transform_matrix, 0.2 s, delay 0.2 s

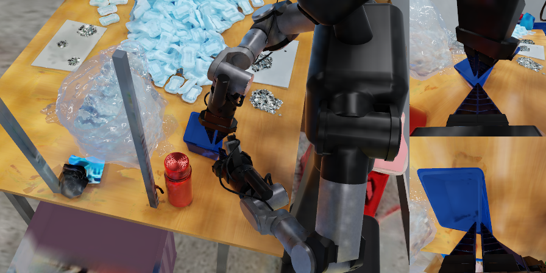R 325 -37 75, 13 0 -99, -99 3 -13, 12. L 296 -1 83, 59 -76 -27, -79 -61 0, 0. Camera 147 784 1139, 16 -61 -78, -97 -25 0
right matrix: -0.025 -0.991 0.133 0.325 -1.000 0.026 0.001 -0.037 -0.005 -0.133 -0.991 0.075; gripper: 0.012
left matrix: 0.165 -0.789 0.592 0.296 -0.208 -0.615 -0.761 -0.001 0.964 0.002 -0.266 0.083; gripper: 0.000

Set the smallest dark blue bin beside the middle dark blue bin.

right matrix: -0.030 -0.991 0.129 0.325 -1.000 0.030 -0.002 -0.038 -0.002 -0.129 -0.992 0.065; gripper: 0.000
left matrix: 0.166 -0.788 0.592 0.298 -0.206 -0.615 -0.761 -0.005 0.964 0.004 -0.265 0.074
